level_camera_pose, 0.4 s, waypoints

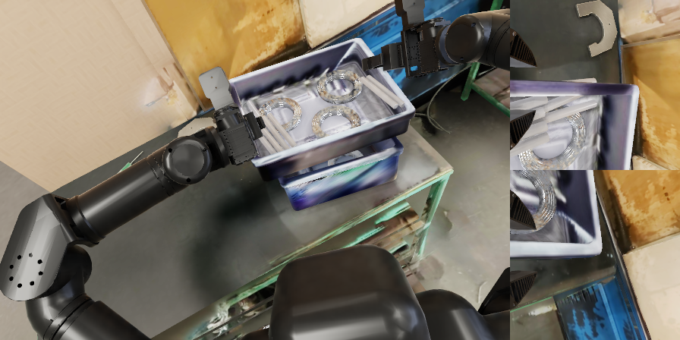R 143 667 706, -35 68 64, 94 25 25, 44. L -185 618 520, -13 74 66, 96 -6 26, 45. Camera 875, -21 82 53, 97 25 0
R536667426465568564594525525044 L454655380487574566596494526045

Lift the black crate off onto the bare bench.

R535668427465568565593525525044 L454656381487574566596494526044
